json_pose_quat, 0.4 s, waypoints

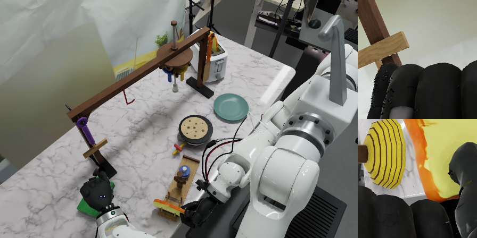R 202 327 78, 51 16 -84, 24 -97 -3, 1, tips 30 -147 199, 34 -140 179, 12 -122 113, 25 -126 115, 25 -115 98. L 474 449 199, 47 -42 -78, 85 -3 53, 48, tips -25 136 196, -14 191 200, -8 130 109, -4 126 98, 9 126 85. Camera 41 551 1052, 36 -46 -81, -79 -61 0
{"right": {"position": [0.202, 0.327, 0.078], "rotation": [0.049, -0.953, -0.114, -0.275], "gripper": 0.001, "thumb": [0.030, -0.147, 0.199], "index": [0.034, -0.140, 0.179], "middle": [0.012, -0.122, 0.113], "ring": [0.025, -0.126, 0.115], "little": [0.025, -0.115, 0.098]}, "left": {"position": [0.474, 0.449, 0.199], "rotation": [0.330, 0.718, 0.612, 0.044], "gripper": 0.048, "thumb": [-0.025, 0.136, 0.196], "index": [-0.014, 0.191, 0.200], "middle": [-0.008, 0.130, 0.109], "ring": [-0.004, 0.126, 0.098], "little": [0.009, 0.126, 0.085]}}

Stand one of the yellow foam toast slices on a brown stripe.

{"right": {"position": [0.203, 0.325, 0.073], "rotation": [0.044, -0.954, -0.115, -0.273], "gripper": 0.026, "thumb": [0.021, -0.139, 0.205], "index": [0.031, -0.154, 0.191]}, "left": {"gripper": 0.047, "middle": [-0.009, 0.130, 0.109]}}
